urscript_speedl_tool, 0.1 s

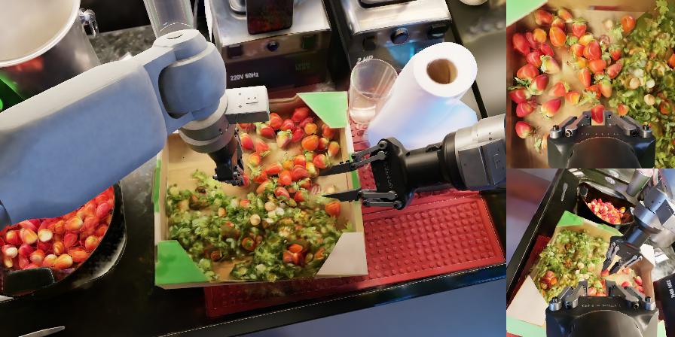R 100 608 204, -75 66 6, -23 -35 91, 26. L -25 739 260, 21 98 -7, 3 -8 -100, 18. Camera 755, -1 94 35, 100 1 0

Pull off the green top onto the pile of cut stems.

speedl(in_tool([0.014, -0.002, 0.015, 0.00, 0.00, 0.00]), a=5) # right
rq_move(191) # right
speedl(in_tool([0.005, 0.026, -0.096, 0.08, 0.25, 0.15]), a=5) # left
rq_move(214) # left
